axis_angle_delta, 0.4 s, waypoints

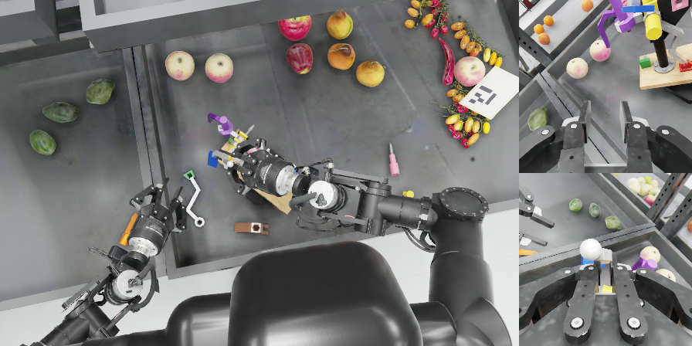R 378 82 308, 50 74 -45, 87 -43 25, 12. L 332 212 244, 83 -31 -46, -52 -72 -45, 33. Camera 95 30 1314, 23 -2 -97, -9 -100 0

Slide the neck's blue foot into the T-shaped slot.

right position: -6.6 -9.9 1.7; rotation: -0.41 -0.34 0.85 33.6; gripper: 0.0
left position: -5.3 8.9 -8.0; rotation: -0.17 0.91 0.37 19.8; gripper: 3.4
